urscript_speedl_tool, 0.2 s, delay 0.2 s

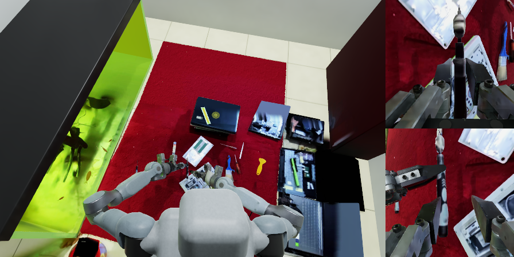R 21 1428 384, -59 68 43, 75 66 0, 37. L -18 1438 429, 63 72 31, 75 -66 0, 15. Camera 1538, 1 90 44, 100 -1 0

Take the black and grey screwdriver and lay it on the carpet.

speedl(in_tool([0.064, 0.219, -0.116, -0.45, -0.04, -0.33]), a=5) # right
rq_move(159) # right
speedl(in_tool([0.053, -0.239, -0.112, 0.73, 0.02, 0.24]), a=5) # left
rq_move(255) # left
